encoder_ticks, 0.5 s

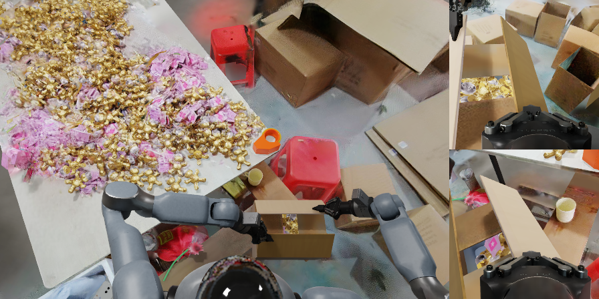R joints -64 18 15 87 30 -8 -66, 359 -345 299, 11 64 -76, 92 -36 -17, 0. L joints -4 -61 74 -110 -54 33 14, 218 -162 300, -20 -65 -73, -98 16 13, 0. Camera 78 20 1470, 42 2 -91, 5 -100 0
1317,2254,2220,3042,2388,1954,1299,0,2004,1356,2890,793,1429,2420,2202,0

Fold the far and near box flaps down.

1274,2290,2188,3020,2335,2000,1335,0,2023,1320,2942,881,1455,2376,2142,0
